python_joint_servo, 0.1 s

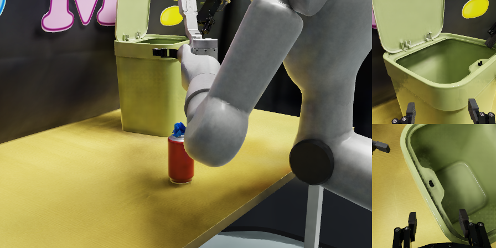R joints 100 52 -102 -66 51 17 72, 534 -220 307, 13 63 -76, 98 -20 1, 55. L joints -19 22 49 -111 -31 20 23, 495 -46 275, 85 -51 -8, -52 -86 -2, 70. Camera -390 1042 484, 58 -76 -29, -80 -60 0
right.servo_j([1.749, 0.909, -1.787, -1.152, 0.899, 0.304, 1.254])
right.gripper.move(0.055)
left.servo_j([-0.331, 0.385, 0.853, -1.942, -0.537, 0.341, 0.400])
left.gripper.move(0.070)

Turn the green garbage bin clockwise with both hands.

right.servo_j([1.710, 0.881, -1.794, -1.120, 0.899, 0.272, 1.241])
left.servo_j([-0.335, 0.274, 0.898, -1.852, -0.481, 0.311, 0.474])
left.gripper.move(0.071)
